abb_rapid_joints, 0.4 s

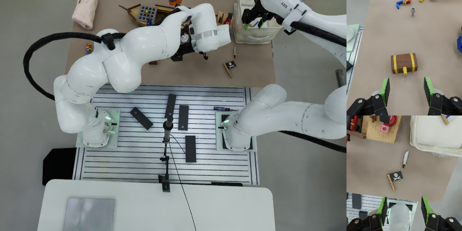R joints 50 -38 -35 -131 -21 96 16, 387 -380 253, 0 0 -100, 18 -98 0, 62. L joints -72 39 12 -79 22 72 -145, 349 11 85, 8 83 -56, 99 -10 -2, 63. Camera -240 -26 1003, 25 0 -97, 3 -100 1
T_ROB_R: MoveAbsJ [49.7,-37.6,-34.8,-130.6,-20.9,96.0,15.8], vmax, fine, tool0;
T_ROB_R: g_MoveTo 62.3;
T_ROB_L: MoveAbsJ [-71.8,39.0,12.4,-79.4,22.2,72.0,-144.9], vmax, fine, tool0;
T_ROB_L: g_MoveTo 62.8;

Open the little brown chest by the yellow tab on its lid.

T_ROB_R: g_MoveTo 62.5;
T_ROB_L: MoveAbsJ [-70.6,45.8,13.4,-71.7,20.0,66.1,-147.3], vmax, fine, tool0;
T_ROB_L: g_MoveTo 62.4;
